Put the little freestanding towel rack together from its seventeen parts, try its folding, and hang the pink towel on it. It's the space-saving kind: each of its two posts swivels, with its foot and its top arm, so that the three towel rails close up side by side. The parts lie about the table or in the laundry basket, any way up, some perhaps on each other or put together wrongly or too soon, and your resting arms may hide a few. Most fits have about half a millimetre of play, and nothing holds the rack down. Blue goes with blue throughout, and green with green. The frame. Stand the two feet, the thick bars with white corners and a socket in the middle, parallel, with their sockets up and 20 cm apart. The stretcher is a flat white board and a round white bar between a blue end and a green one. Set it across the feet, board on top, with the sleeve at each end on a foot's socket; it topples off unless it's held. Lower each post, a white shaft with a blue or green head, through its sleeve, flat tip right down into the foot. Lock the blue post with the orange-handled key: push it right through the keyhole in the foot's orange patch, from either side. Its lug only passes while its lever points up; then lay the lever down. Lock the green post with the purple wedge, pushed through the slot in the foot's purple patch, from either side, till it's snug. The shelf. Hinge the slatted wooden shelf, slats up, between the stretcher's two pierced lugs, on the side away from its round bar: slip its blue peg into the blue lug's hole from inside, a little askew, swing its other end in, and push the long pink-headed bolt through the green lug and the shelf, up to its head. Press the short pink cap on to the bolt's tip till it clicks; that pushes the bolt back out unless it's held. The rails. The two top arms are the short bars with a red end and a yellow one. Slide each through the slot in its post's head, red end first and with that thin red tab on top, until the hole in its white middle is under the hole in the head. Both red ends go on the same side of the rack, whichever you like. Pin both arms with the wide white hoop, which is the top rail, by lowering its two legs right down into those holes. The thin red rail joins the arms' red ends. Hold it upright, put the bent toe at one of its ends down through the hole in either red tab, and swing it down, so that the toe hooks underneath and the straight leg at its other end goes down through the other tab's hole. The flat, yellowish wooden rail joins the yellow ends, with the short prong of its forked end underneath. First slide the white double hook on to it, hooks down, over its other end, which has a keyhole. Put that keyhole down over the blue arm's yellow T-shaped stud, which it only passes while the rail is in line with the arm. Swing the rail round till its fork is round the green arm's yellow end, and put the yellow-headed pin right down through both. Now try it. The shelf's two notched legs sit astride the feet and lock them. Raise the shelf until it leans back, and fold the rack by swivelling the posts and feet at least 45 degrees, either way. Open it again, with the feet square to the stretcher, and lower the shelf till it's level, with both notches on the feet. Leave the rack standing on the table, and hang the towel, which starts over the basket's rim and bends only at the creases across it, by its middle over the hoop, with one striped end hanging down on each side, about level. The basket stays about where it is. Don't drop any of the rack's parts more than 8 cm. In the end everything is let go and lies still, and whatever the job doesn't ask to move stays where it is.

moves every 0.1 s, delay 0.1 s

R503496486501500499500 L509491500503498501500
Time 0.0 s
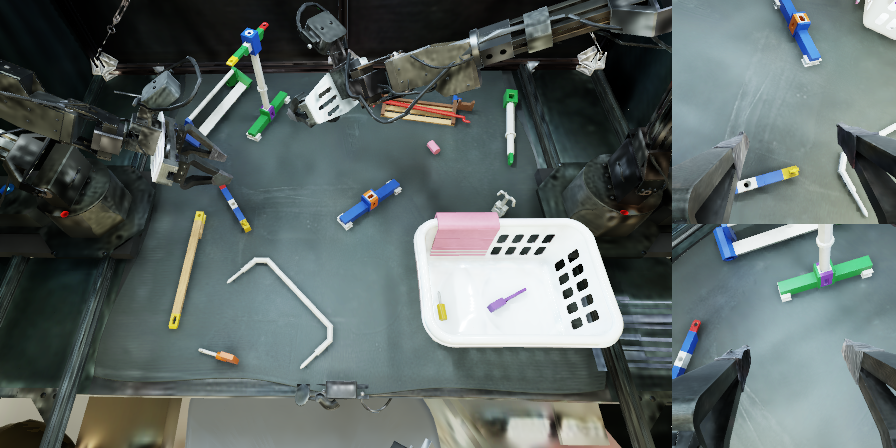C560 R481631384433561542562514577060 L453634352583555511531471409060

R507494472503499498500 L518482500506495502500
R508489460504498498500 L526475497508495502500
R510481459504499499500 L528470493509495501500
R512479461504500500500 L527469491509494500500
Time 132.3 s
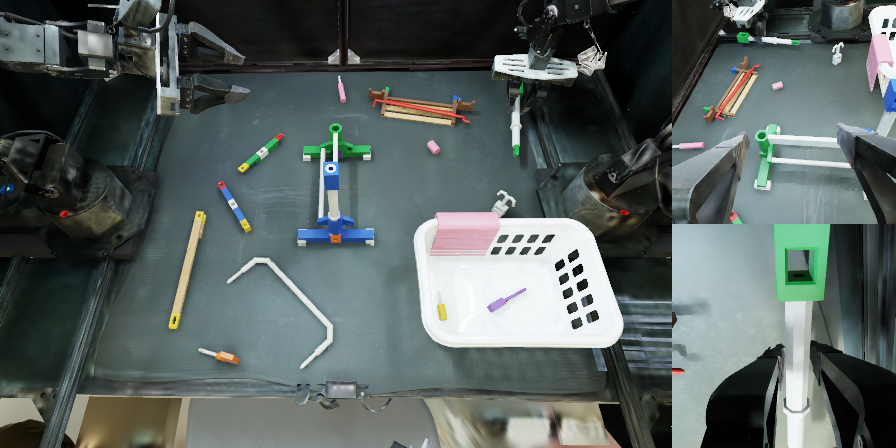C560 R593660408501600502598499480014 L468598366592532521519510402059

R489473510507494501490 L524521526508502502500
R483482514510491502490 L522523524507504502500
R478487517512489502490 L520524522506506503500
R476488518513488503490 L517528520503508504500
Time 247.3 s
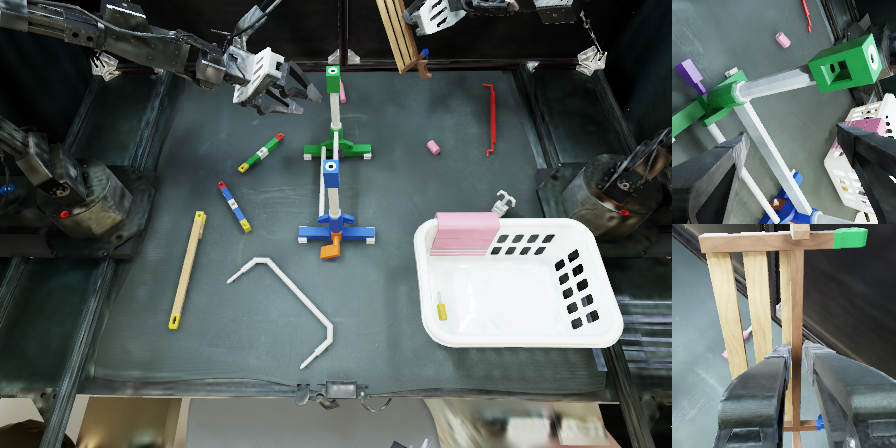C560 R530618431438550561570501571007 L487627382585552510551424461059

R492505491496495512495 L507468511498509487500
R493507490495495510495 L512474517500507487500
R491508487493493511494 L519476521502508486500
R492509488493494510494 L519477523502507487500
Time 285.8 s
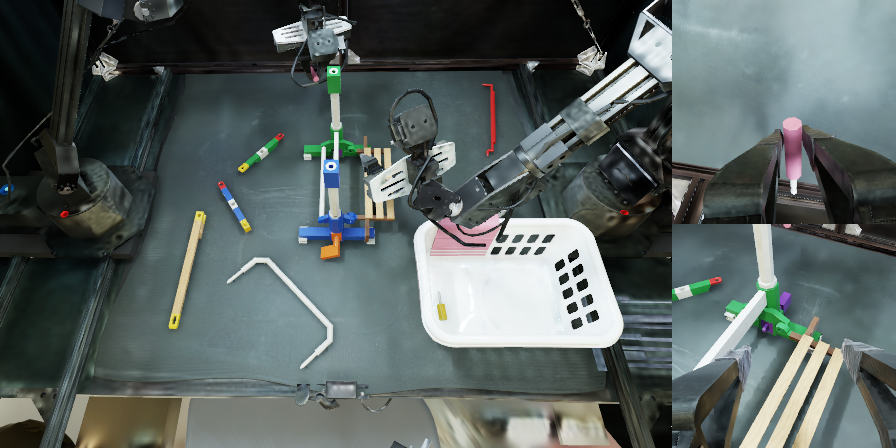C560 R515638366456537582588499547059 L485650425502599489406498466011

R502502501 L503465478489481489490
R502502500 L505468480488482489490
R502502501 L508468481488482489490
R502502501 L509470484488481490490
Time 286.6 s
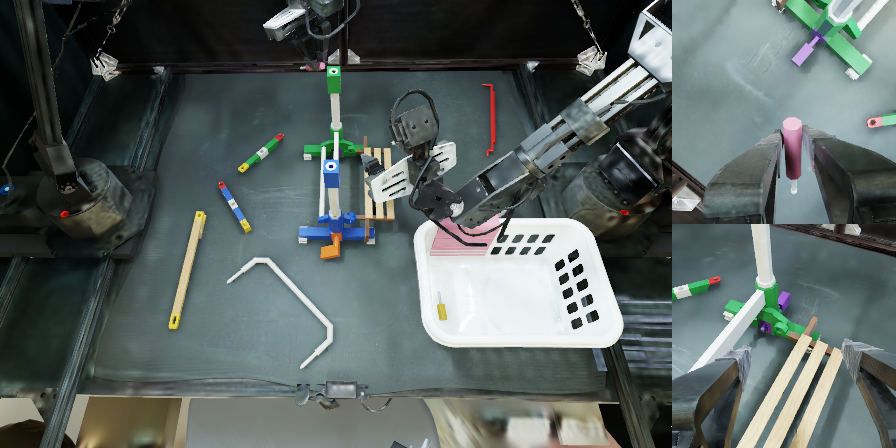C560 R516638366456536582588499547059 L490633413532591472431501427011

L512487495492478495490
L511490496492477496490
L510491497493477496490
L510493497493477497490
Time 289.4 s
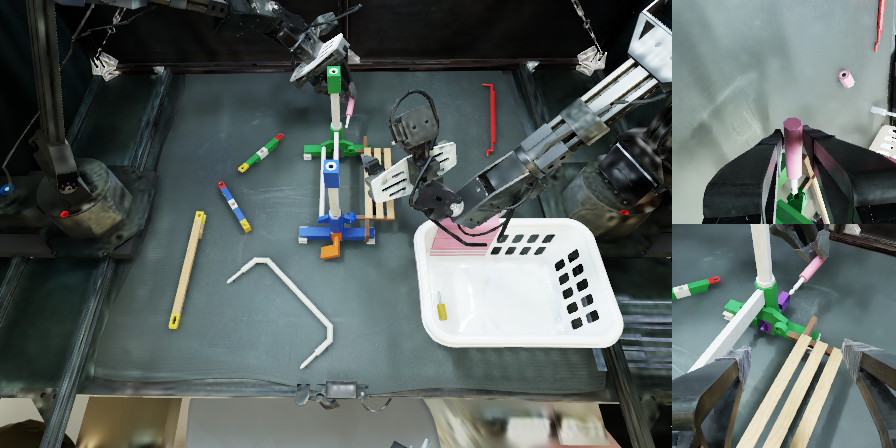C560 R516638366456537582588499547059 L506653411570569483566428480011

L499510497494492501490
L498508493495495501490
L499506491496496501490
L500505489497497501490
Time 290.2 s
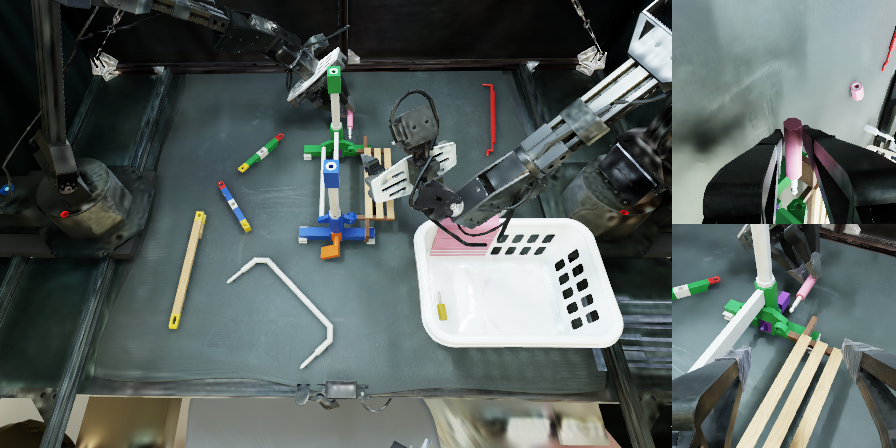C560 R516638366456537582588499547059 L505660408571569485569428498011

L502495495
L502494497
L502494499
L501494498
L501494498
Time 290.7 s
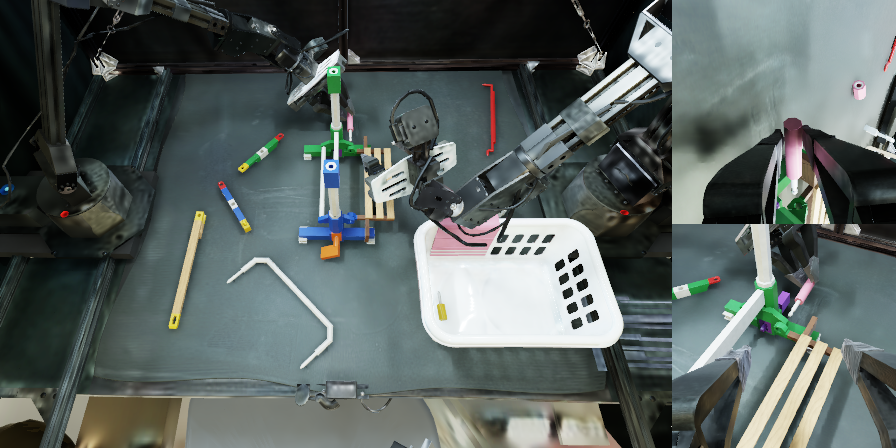C560 R516638366456537582588499547059 L505660407571569485570428500011

L501496498
L501497498
L501499500
hold
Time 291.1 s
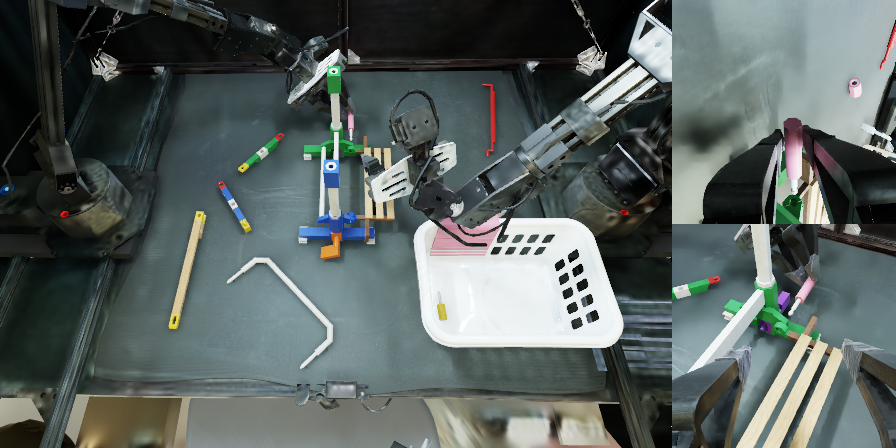C560 R516638366456537582588499547059 L505659406571568485569428500011

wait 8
L499500497
L498500494
L498500494
L498500495
L498500498
L497502499
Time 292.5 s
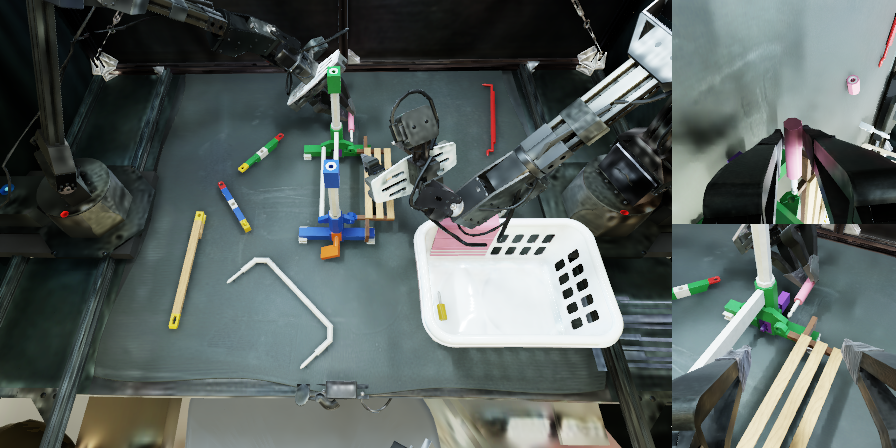C560 R516638366456537582588499547059 L506659405572568485569428500011

L497502498
L498501498
hold
hold
hold
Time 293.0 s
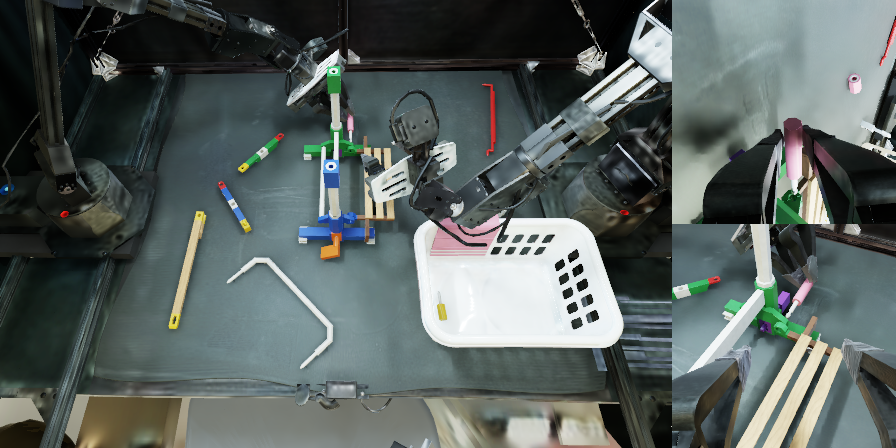C560 R516638366456537582588499547059 L505659405571568485569428500011

hold
L499501498500501500508
L500500496
L499501495
L500499495
L500500495
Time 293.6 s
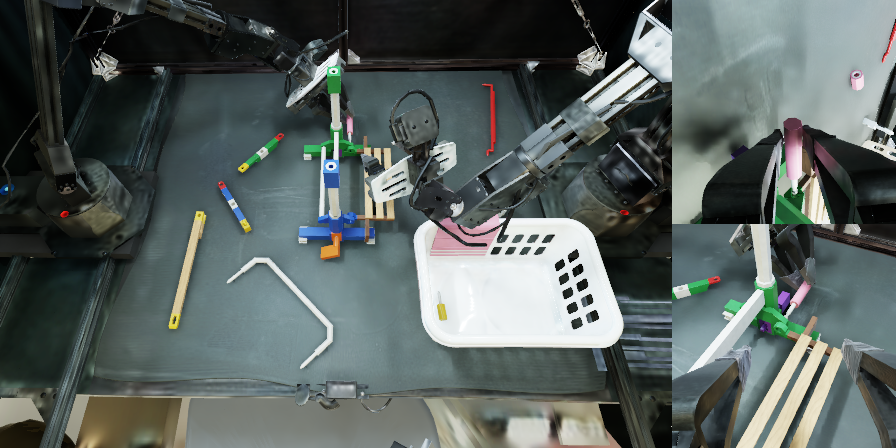C560 R516639366456537582588499547059 L505659403571568484569428499012

L500500495
L500499495
L499500495
L500501494
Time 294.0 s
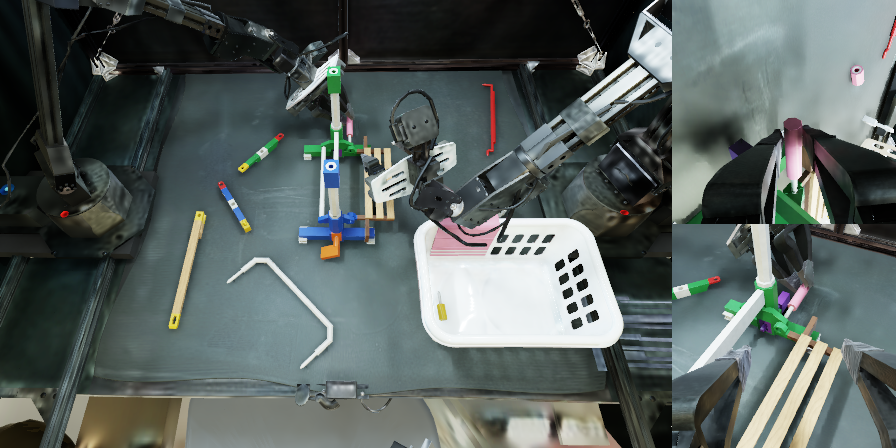C560 R516639366456537582588499547059 L505659402571568485569428499012

L500500495
L500500497
hold
hold
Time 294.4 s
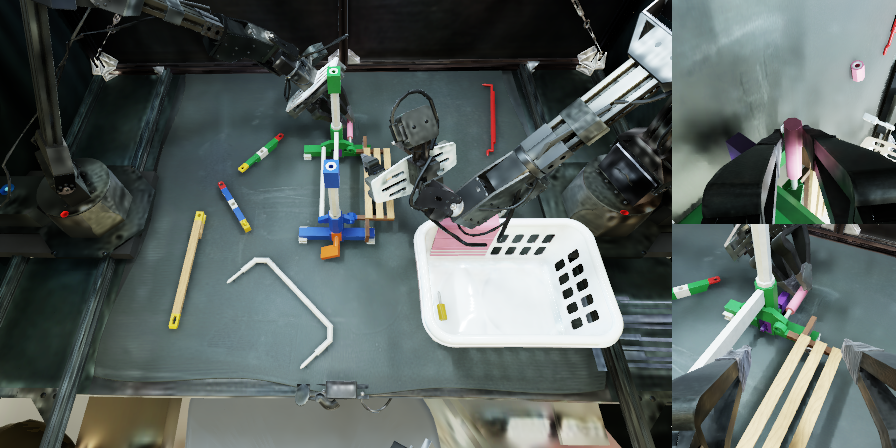C560 R516639366456537582588499547059 L505659400571568485569428499012

hold
L499501497
L500499494
L500500491
L500500491
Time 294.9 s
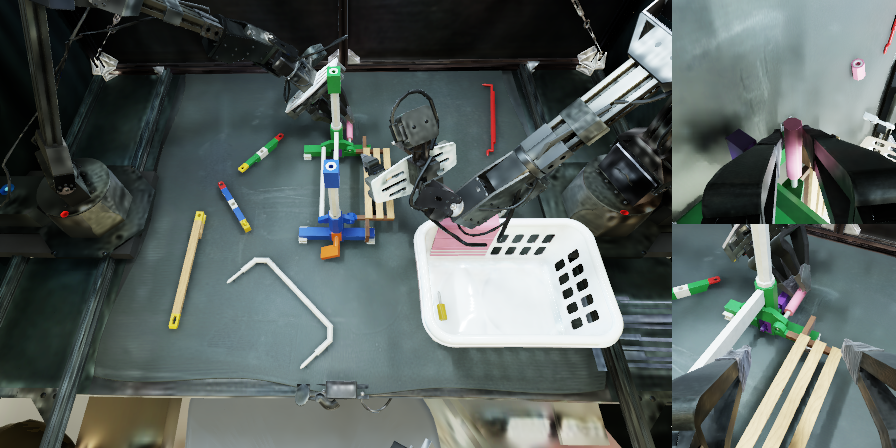C560 R516639366456537582588499547059 L505659399571568485569428499012

L500500492
L499500493
L500500496
L500501498
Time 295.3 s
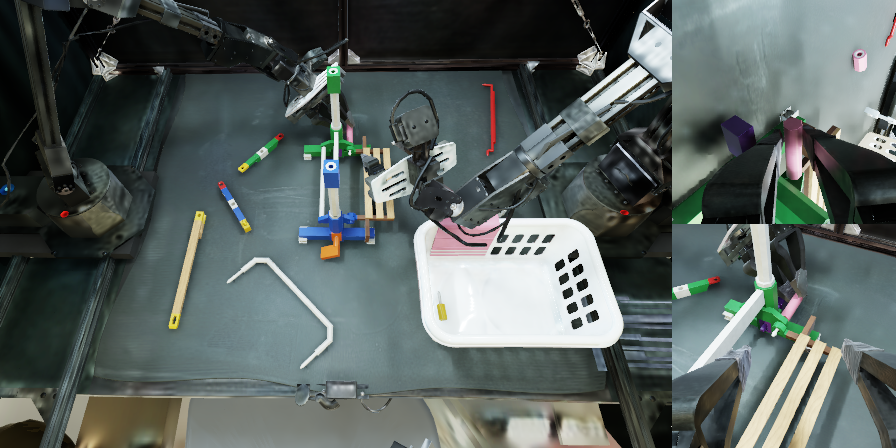C560 R516639366456537582588499547059 L505659396571568485569428499012

hold
hold
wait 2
R510505511497503494486
R520510521495507488486
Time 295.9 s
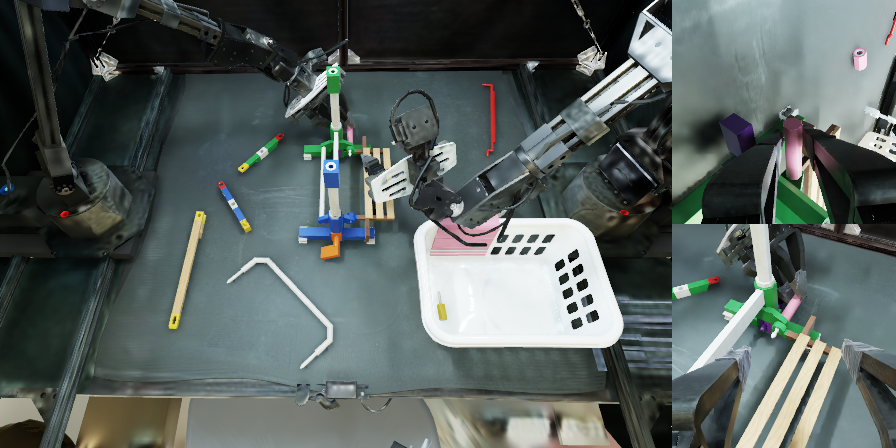C560 R516639366457537582588498547057 L505659396571568485569428499012

R519508521495507489492
R522508522493507489500
R526509522490507487500
R521507517492506490500
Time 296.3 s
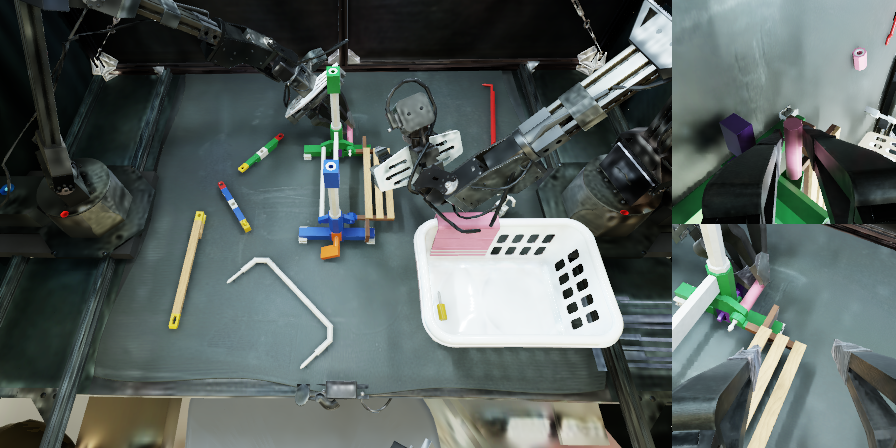C560 R523643373470548582591487540046 L505659396571568485569428499012

R524508517490507490500
R528511516488506487500
R533511517484507487500
R534512516482507488500
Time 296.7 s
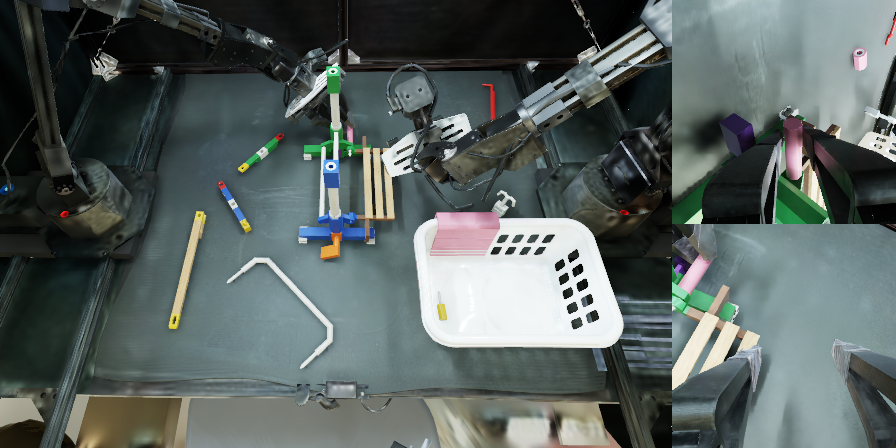C560 R532647380486562577590476536046 L505659396571568485569428499012

R532512510480505490500
R528510507480504493500
R519506503485503496500
R516504501485502499500
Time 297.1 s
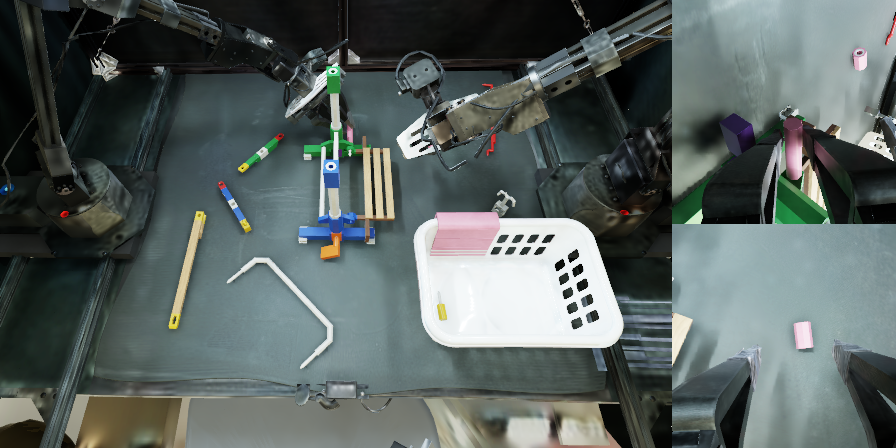C560 R543651384500578562589472536046 L505659396571568485569428499012

R514504499484501499500
R512503501485501500500
R510500501485501503500
R508499500484499505500
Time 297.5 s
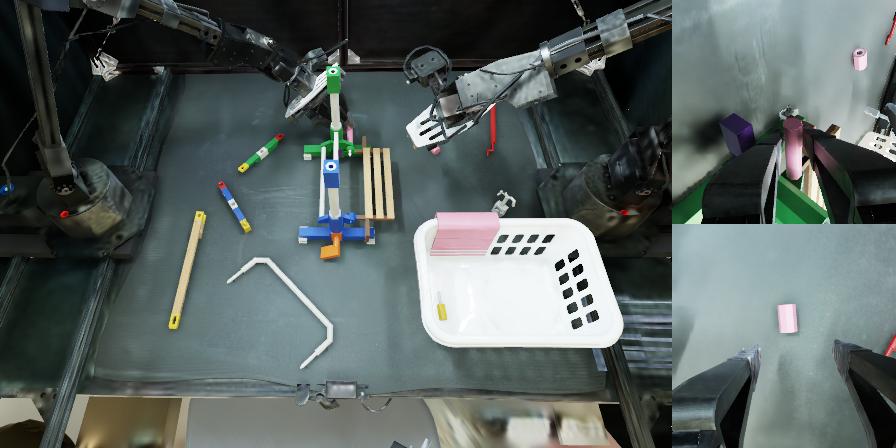C560 R548652384503588547589476540046 L505659396571568485569428499012

R506498500486500506500
R503495502485499510500
R501491503484498514500
R499492504489500511500
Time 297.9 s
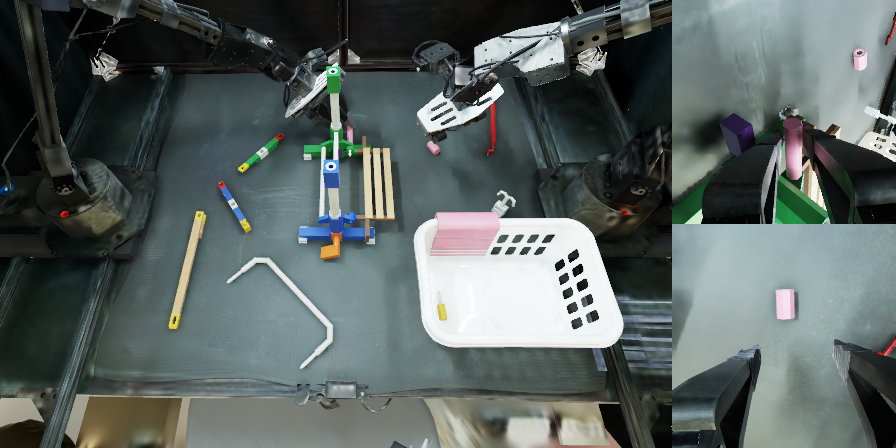C560 R551651385496596529589490545046 L505659396571568485569428499012

R498496502495501506500
R497499498499499503500
R497499498
R497499499
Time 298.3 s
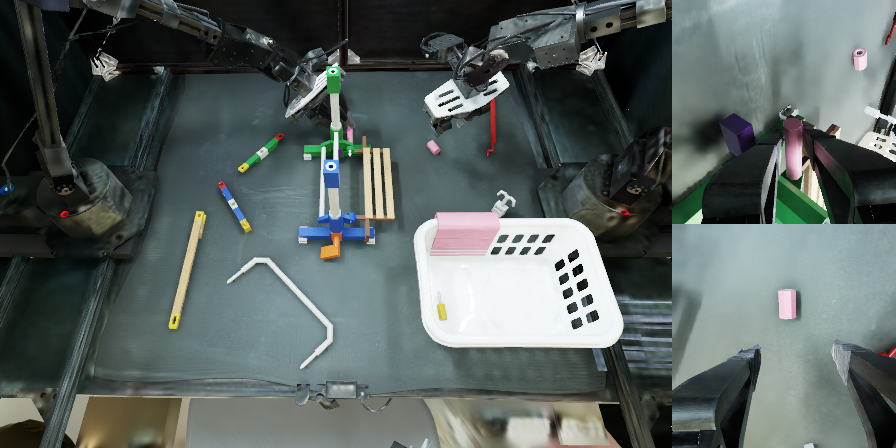C560 R551650386490597523590499545046 L505659396571568485569428499012

R498499499
R498499499
hold
hold
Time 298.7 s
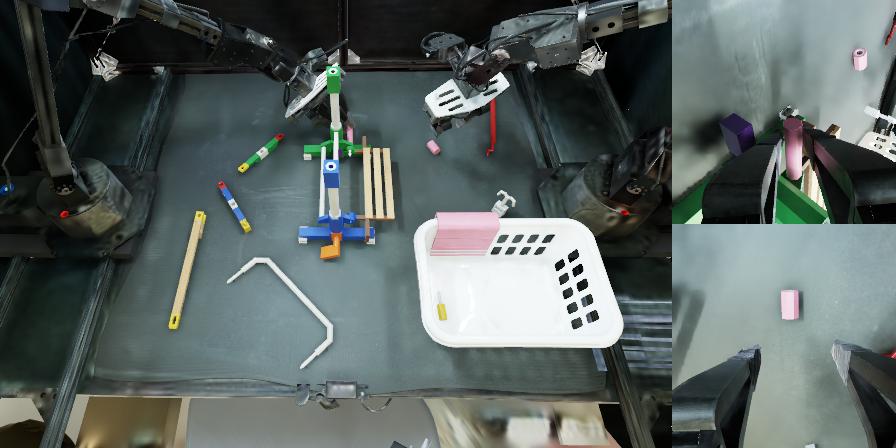C560 R551650386488597523589500545046 L505659396571568485569428499012

hold
R498515503500500500492
R497527506500500500492
R497531507
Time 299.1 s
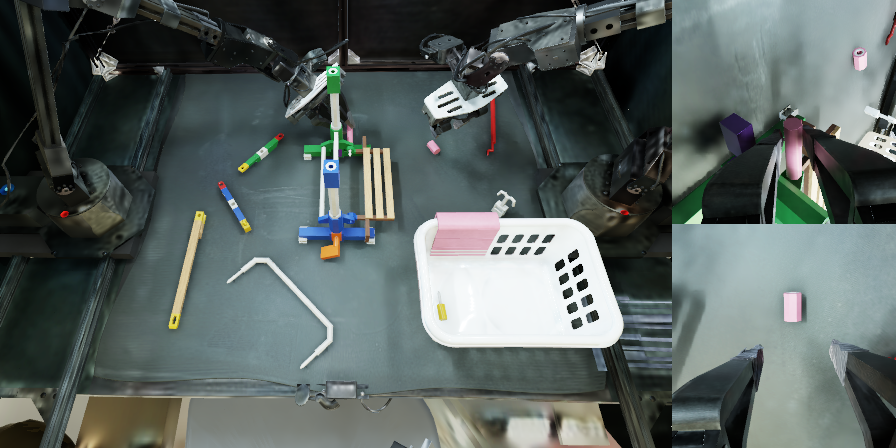C560 R550652386487596523589501546041 L505659396571568485569428499012

R498527507
R500523507
R500520506
R501517506
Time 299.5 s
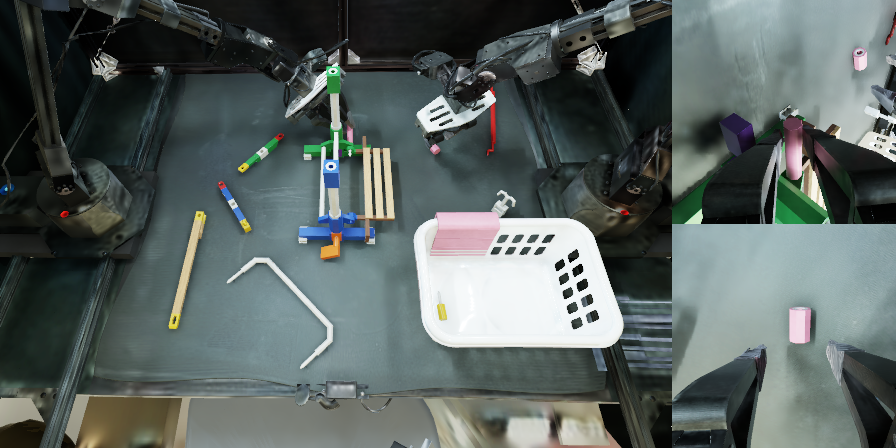C560 R548661387487596523588501547039 L505659396571568485569428499012

R501514504
R503510503
R502509503
R503509504
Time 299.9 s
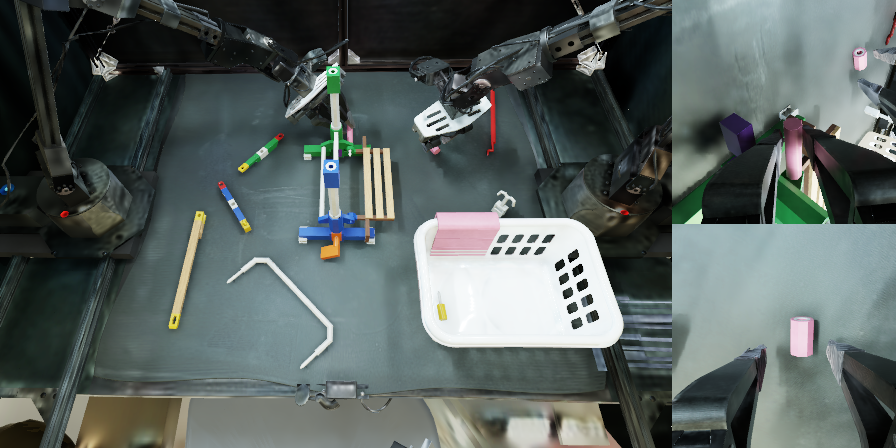C560 R548664388487596523588501547039 L505659396571568485569428499012

R502510504
R501510504
R502509503
R504507503
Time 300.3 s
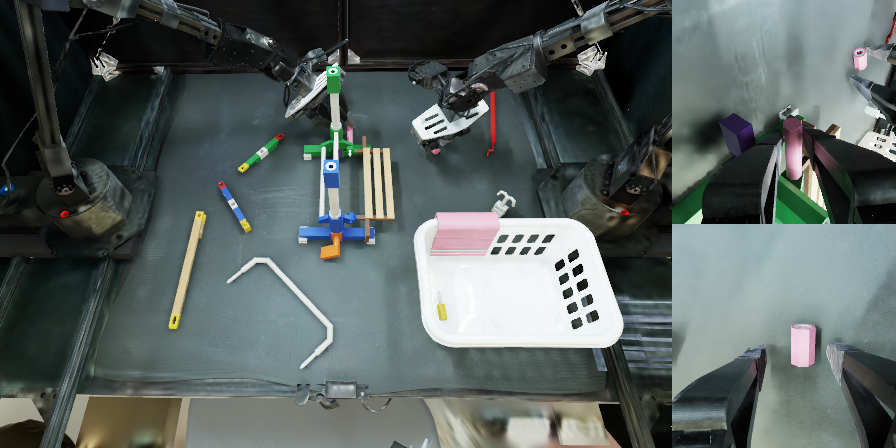C560 R548667389487596523588501547039 L505659396571568485569428499012

R503504502
R503503502
R503502501
R503502501
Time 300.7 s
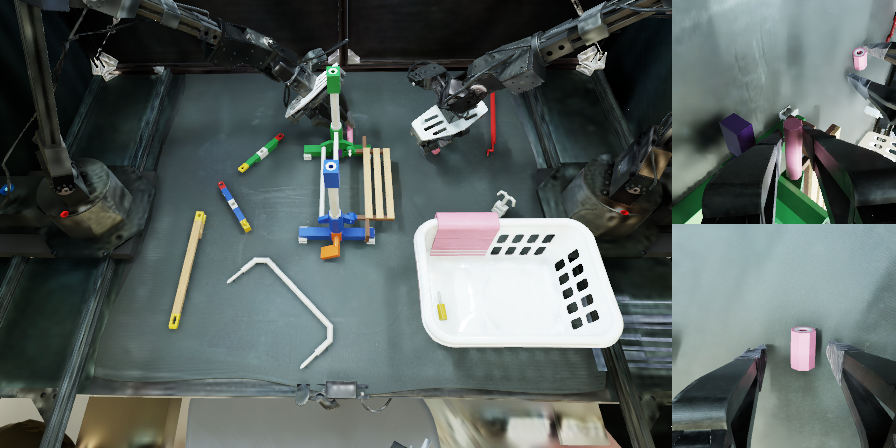C560 R548668389487596523588501547039 L505659396571568485569428499012

R503502501
R502502501
hold
hold
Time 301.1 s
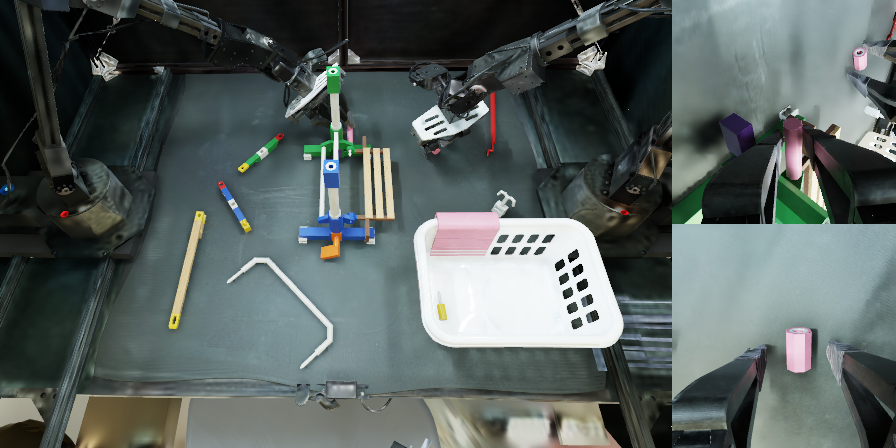C560 R548668389488597523589500546039 L505659396571568485569428499012

hold
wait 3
R500500500499501500462
R500500500499501500462
R500500500500500500476
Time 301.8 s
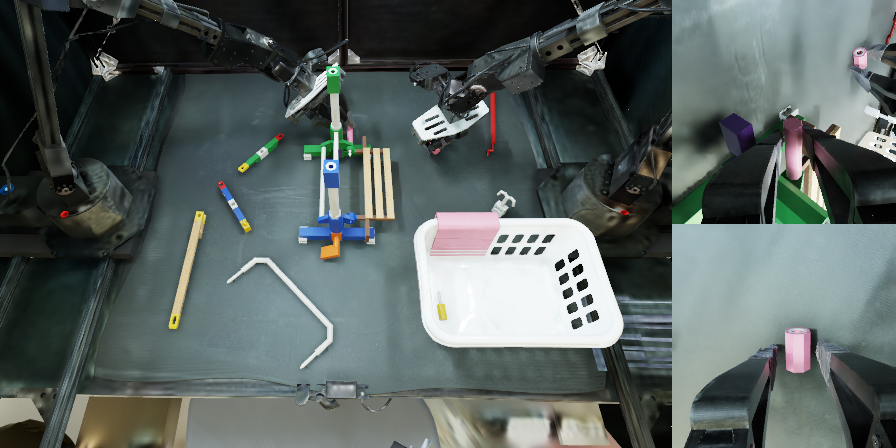C560 R548668389488597522589501545020 L505659396571568485569428499012

R500499500500499500486
R499500500500499500486
R499499500500499500486
hold
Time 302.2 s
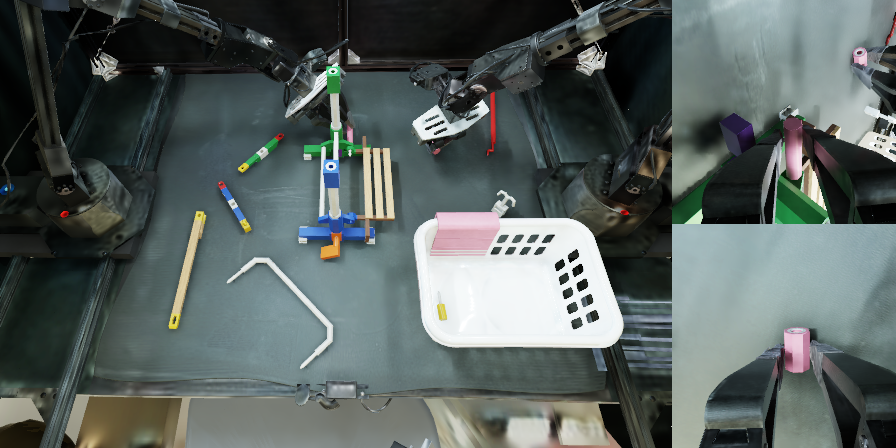C560 R549668389488597522589501545015 L505659396571568485569428499012

hold
hold
hold
R499487500
R499475501
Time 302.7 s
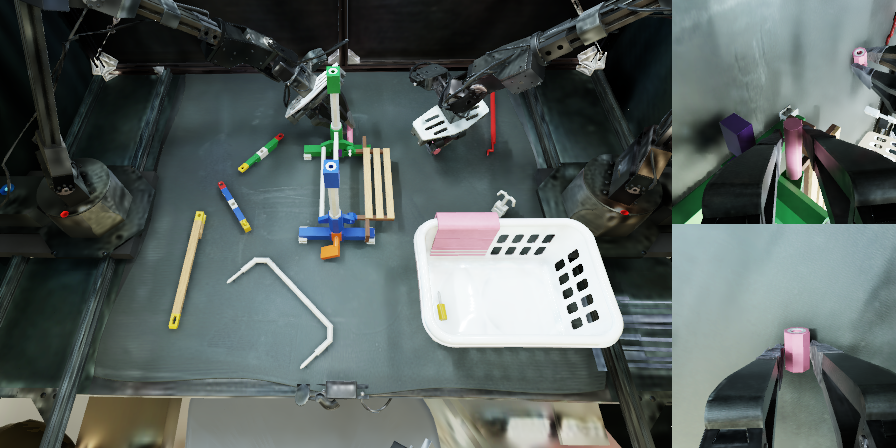C560 R549668389488597522589500546015 L505659396571568485569428499012

R496460501
R495451501501501502490
R481462497501506505490
R468475494501510507490
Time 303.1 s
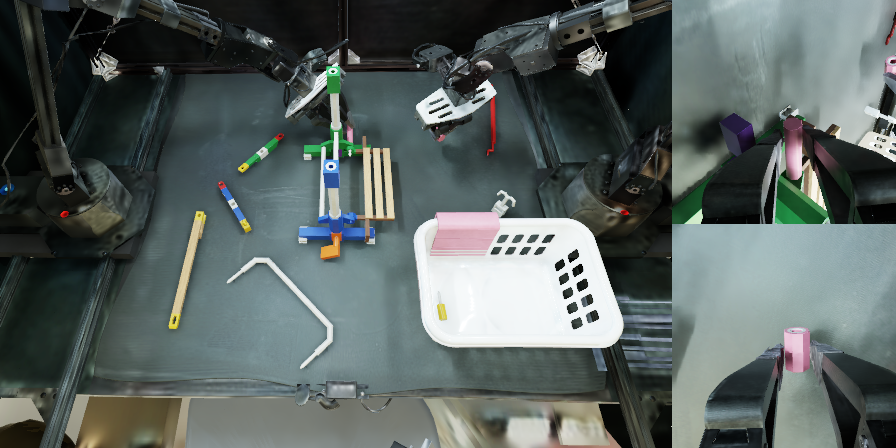C560 R548657389489597522590500544015 L505659396571568485569428499012

R459484490501511508490
R457489486500510508490
R458493485500510508490
R458494485500510508490
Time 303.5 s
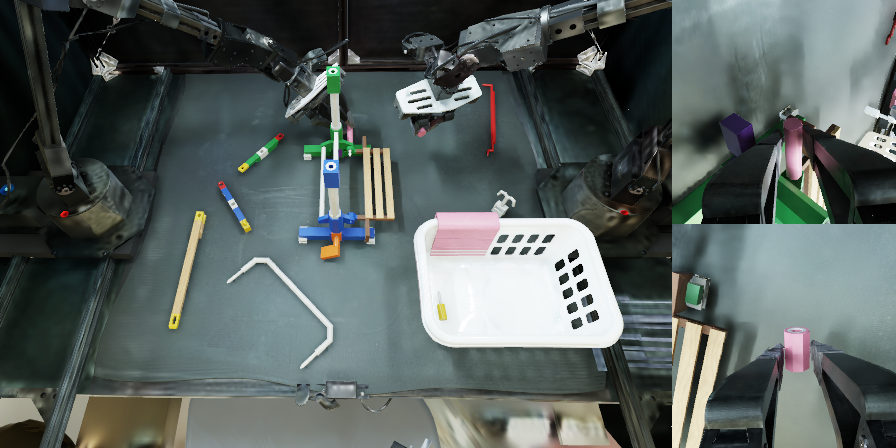C560 R536651386484596524595508530015 L505659396571568485569428499012

R458496482500510508490
R458497480499510508490
R458497479499509509490
R459498478499509509490
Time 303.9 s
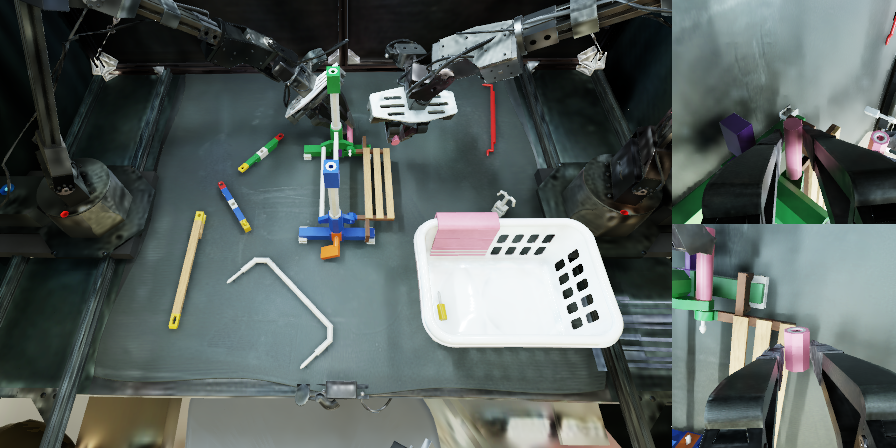C560 R523651380479595525597517515015 L505659396571568485569428499012

R460500478499508509490
R463500479499507508490
R472499484499505507490
R480505491500503504490
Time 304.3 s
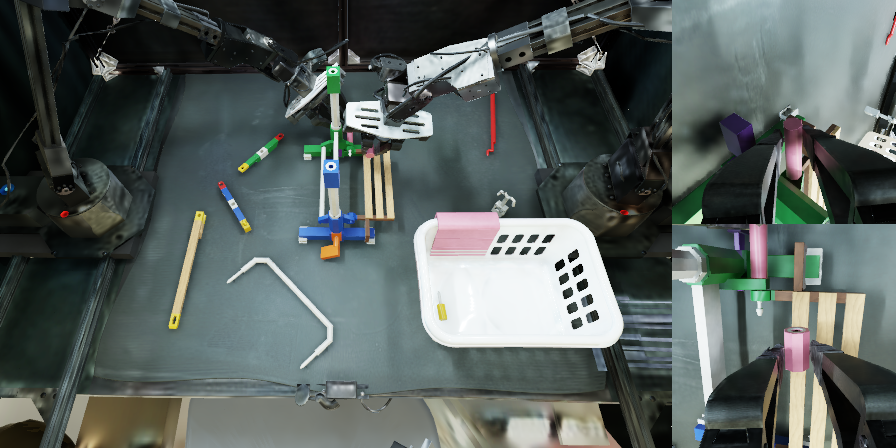C560 R512652373474593526597526503015 L505659396571568485569428499012

R483508497500501504490
R486510498
R487508498
R488506499500500502490
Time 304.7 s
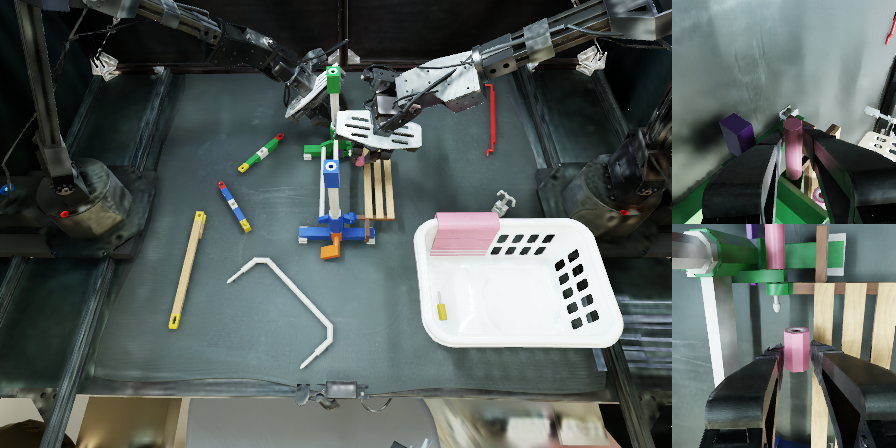C560 R507656372473593526596528501015 L505659396571568485569428499012

R490504499
R490503498500501503490
R491503499
R491503498
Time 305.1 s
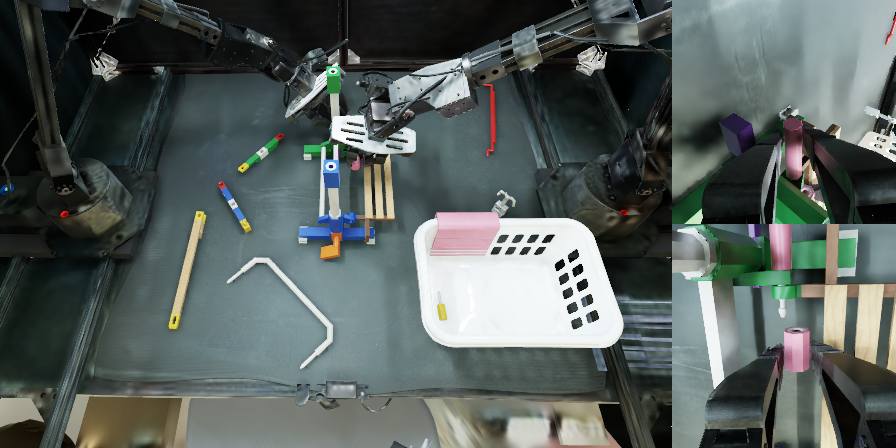C560 R506659372472593526596529499015 L505659396571568485569428499012

R492502498
R494500498
R495497499
R496497498
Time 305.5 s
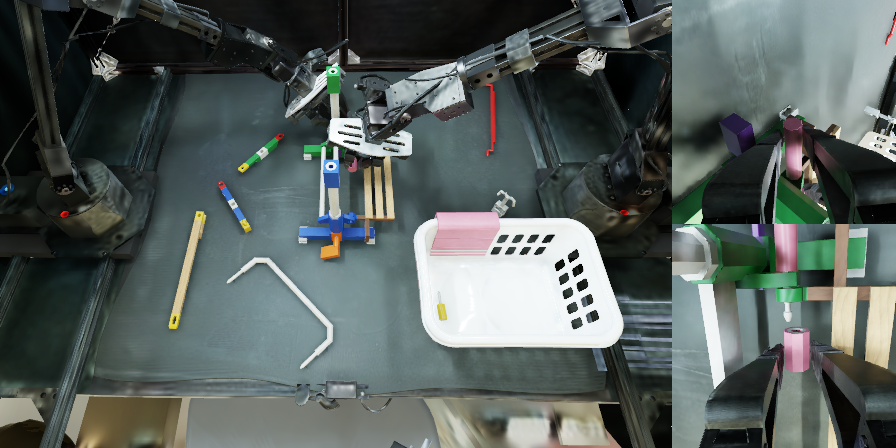C560 R504661372472592526595530499015 L505659396571568485569428499012

R495496498
R496497497
R496496497
R497497498
R498498498
R498498500
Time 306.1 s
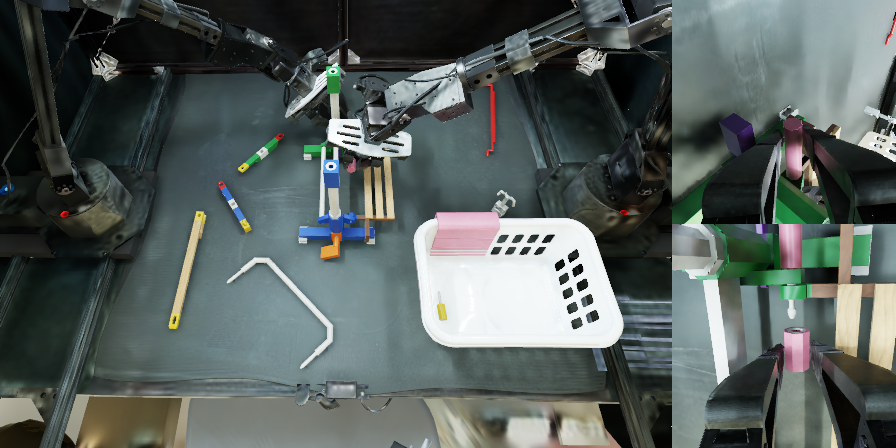C560 R504660372471592526595530499015 L505659396571568485569428499012

R499498500
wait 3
R499499502 L500501499500500500490
R499499505
R499499507
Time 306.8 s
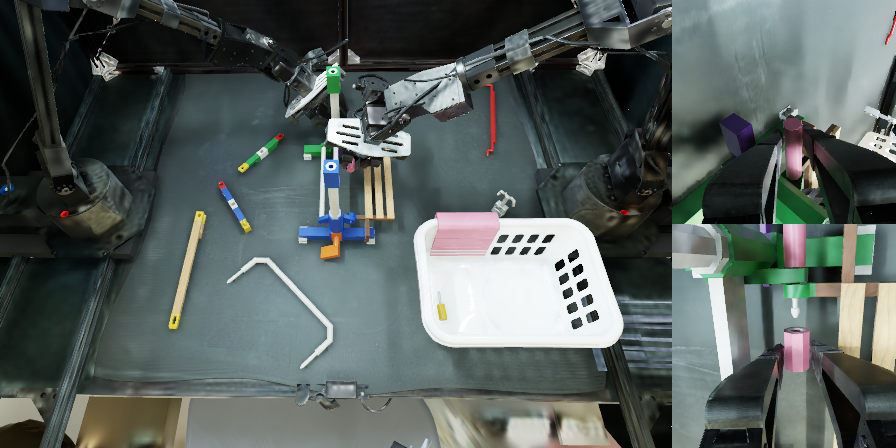C560 R503660372471592526595531500015 L505659396571568485569428499011

R500500509
R501501511
R501501512
R501500512
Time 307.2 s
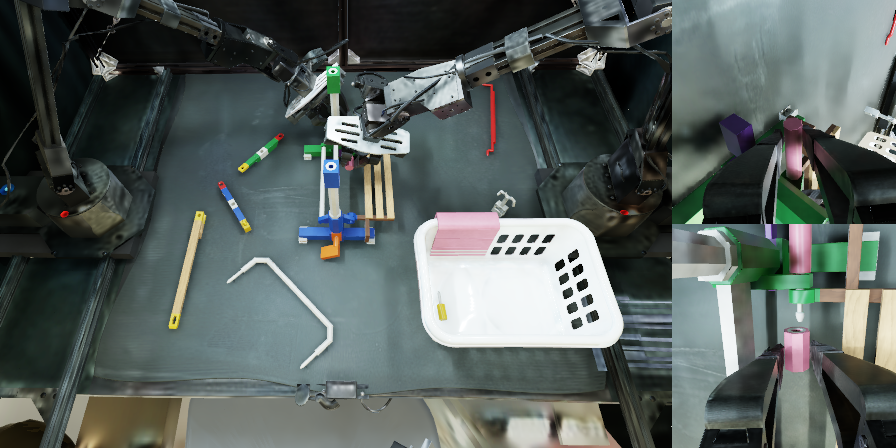C560 R503660373470592526595531500015 L505659396572568485569427499011

R501501511 L499500498
R501501510 L499501498
R501502512 L500500497
R501502512 L500499496
